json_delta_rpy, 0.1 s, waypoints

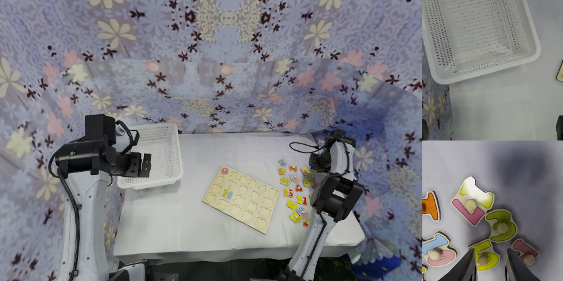R 474 -457 69, 15 -5 -99, -30 -95 0, 25. L 274 275 326, 49 0 -87, 1 -100 1, 98. Camera -54 32 845, 66 1 -75, 5 -100 3

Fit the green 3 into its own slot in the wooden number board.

{"right": {"position": {"x": 4.0, "y": -8.5, "z": -7.0}, "rotation": {"roll": -0.4, "pitch": -0.3, "yaw": -1.3}}}
